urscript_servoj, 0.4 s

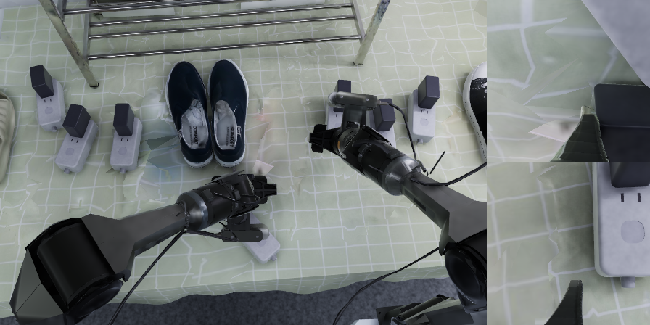R joints 19 93 -50 -36 26 61, 365 -230 68, 49 -10 -87, -20 -98 0, 73. L joints -56 112 -73 26 42 107, 283 -17 33, 37 -5 -93, 6 100 -3, 56. Camera -3 -6 854, 39 -2 -92, -7 -100 0
servoj([0.3298, 1.6283, -0.8677, -0.6240, 0.4577, 1.0578]) # right
rq_move(70) # right
servoj([-0.9723, 1.9519, -1.2674, 0.4604, 0.7356, 1.8589]) # left
rq_move(113) # left

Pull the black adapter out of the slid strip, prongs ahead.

rq_move(69) # right
servoj([-0.9733, 1.9596, -1.2680, 0.4628, 0.7518, 1.8614]) # left
rq_move(129) # left
